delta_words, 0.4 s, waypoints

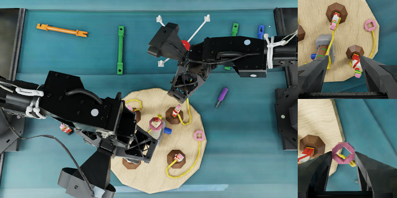R 96 661 243, -13 99 9, 55 -1 83, 29. L -59 569 64, -5 100 -7, -93 -2 38, 41. Camera 775, 1 96 28, 100 -1 0

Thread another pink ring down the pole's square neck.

R right 28 up 30 near 46 tipnear 1 ccw 7 tipleft 1 close 10 L left 23 down 56 away 17 tipnear 2 cw 9 tipleft 1 open 1
